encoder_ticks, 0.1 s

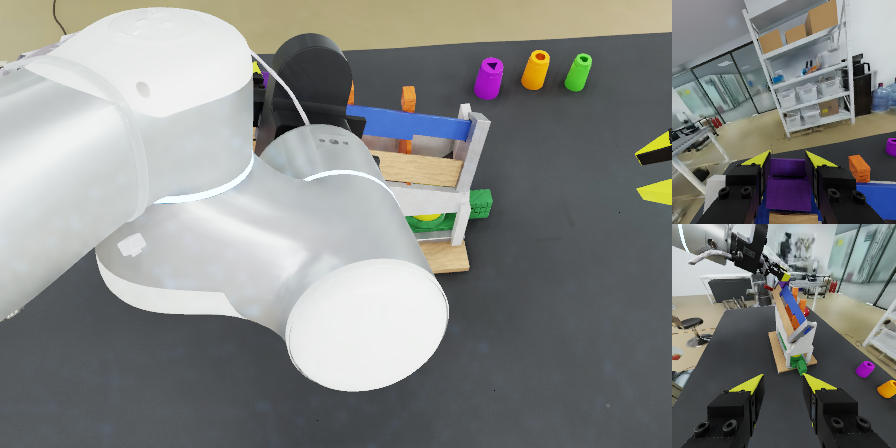R joints -26 -20 36 111 -10 49 -65, 592 -274 225, 18 77 -61, 97 -23 0, 38. L joints -47 -49 25 91 102 45 -81, 690 93 279, 91 16 -38, 4 -95 -30, 38. Camera 182 68 842, 52 -3 -85, -7 -100 0
1747,1824,2462,3315,1934,2608,1311,38,1514,1487,2330,3078,3209,2559,1127,38

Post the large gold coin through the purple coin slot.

1747,1824,2462,3315,1934,2608,1311,38,1491,1511,2330,3104,3197,2544,1135,37
